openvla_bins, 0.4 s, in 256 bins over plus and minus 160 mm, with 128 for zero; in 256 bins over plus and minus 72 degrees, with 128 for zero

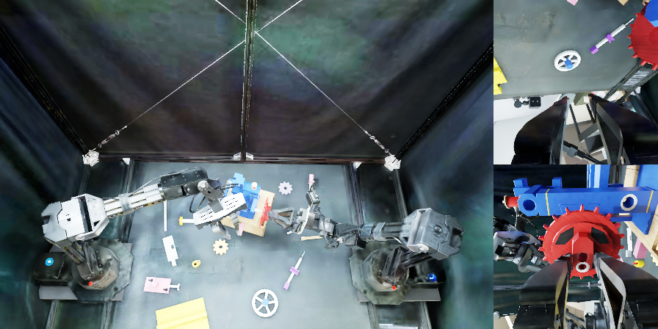R 73 157 1089, -96 -27 10, -3 45 89, 21. L -40 202 1017, 35 71 61, 91 -42 -3, 20. Camera 1231, 3 -45 -89

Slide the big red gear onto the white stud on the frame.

126 127 128 129 129 129 42 128 128 128 128 128 128 86
